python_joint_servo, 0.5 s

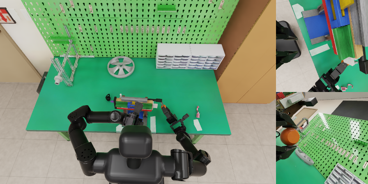R joints -6 -40 39 -77 -97 -13 47, 514 -218 154, 76 58 29, 56 -35 -75, 45. L joints -68 36 -77 -132 147 17 87, 317 -21 268, 32 -25 -91, -35 -93 14, 29. Camera -151 -29 1428, 54 2 -84, 4 -100 0
right.servo_j([-0.113, -0.704, 0.679, -1.339, -1.689, -0.232, 0.814])
right.gripper.move(0.045)
left.servo_j([-1.180, 0.625, -1.343, -2.302, 2.567, 0.293, 1.518])
left.gripper.move(0.029)

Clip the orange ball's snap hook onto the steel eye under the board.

right.servo_j([-0.046, -0.613, 0.686, -1.384, -1.775, -0.223, 0.798])
right.gripper.move(0.033)
left.servo_j([-1.222, 0.407, -1.559, -2.236, 2.453, -0.006, 1.541])
